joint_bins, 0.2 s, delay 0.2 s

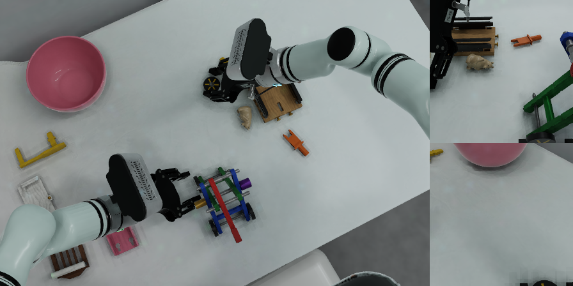R joints 45 107 -116 -24 104 37 -79, 477 -124 18, 41 49 -77, 76 -65 -1, 40. L joints -46 -98 156 48 40 39 -73, 314 15 43, 0 -69 -73, -100 4 -4, 40. Camera 171 35 949, 21 -11 -97, -47 -88 0

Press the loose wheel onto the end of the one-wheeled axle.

128 128 129 129 129 128 127 141 128 128 128 128 128 128 128 162
